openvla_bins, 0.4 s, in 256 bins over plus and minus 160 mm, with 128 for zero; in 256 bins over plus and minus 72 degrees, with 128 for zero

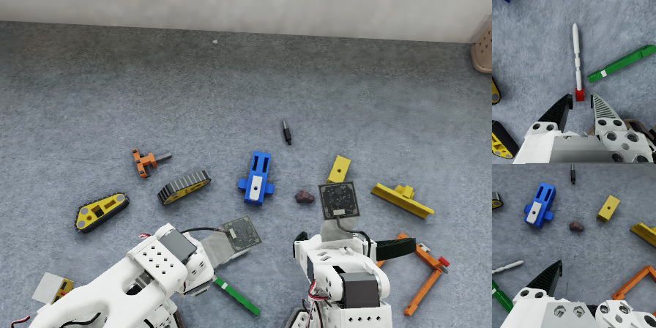R 104 98 501, -4 -9 99, 100 -8 4, 114. L -67 155 510, -3 41 91, 45 82 -36, 22. Camera 553, 3 -41 -91

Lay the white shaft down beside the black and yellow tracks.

128 128 128 128 128 128 255 128 131 134 128 128 128 49
